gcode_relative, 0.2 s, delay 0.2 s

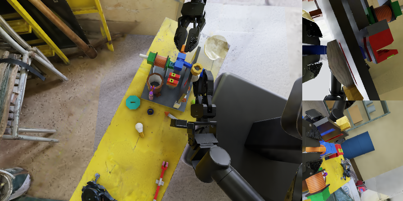R 354 -82 205, -17 98 -9, 93 13 -34, 10. L 253 -40 163, 42 -90 13, -39 -5 92, 18. Camera 314 268 913, 9 -18 -98, -90 -44 0

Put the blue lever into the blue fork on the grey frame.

T1 G91 G1 X0.0 Y0.0 Z0.0 A-0.5 B8.3 C-0.2 S0.0
T2 G91 G1 X0.0 Y0.0 Z0.0 A0.0 B0.0 C0.0 S0.0
